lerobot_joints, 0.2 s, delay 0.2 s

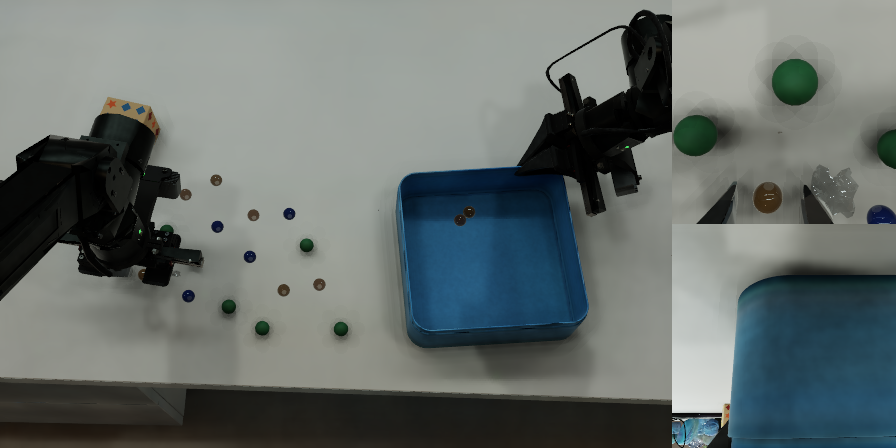R joints -1 137 118 -73 -41 84, 458 -193 56, -5 66 -75, -100 -7 1, 3. L joints -10 110 75 -54 -1 0, 341 247 15, -2 0 -100, -17 -99 0, 32. Camera 26 0 872, 40 3 -91, 2 -100 -2
{"right_j1.pos": -0.5, "right_j2.pos": 137.5, "right_j3.pos": 118.3, "right_j4.pos": -73.5, "right_j5.pos": -41.5, "right_j6.pos": 83.6, "right_grip.pos": 3, "left_j1.pos": -10.1, "left_j2.pos": 110.1, "left_j3.pos": 74.6, "left_j4.pos": -53.8, "left_j5.pos": -0.7, "left_j6.pos": -0.4, "left_grip.pos": 35}

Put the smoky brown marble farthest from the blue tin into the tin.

{"right_j1.pos": -0.5, "right_j2.pos": 137.5, "right_j3.pos": 118.3, "right_j4.pos": -73.5, "right_j5.pos": -41.5, "right_j6.pos": 83.6, "right_grip.pos": 0, "left_j1.pos": -10.1, "left_j2.pos": 110.1, "left_j3.pos": 74.6, "left_j4.pos": -53.7, "left_j5.pos": -0.7, "left_j6.pos": -0.4, "left_grip.pos": 0}
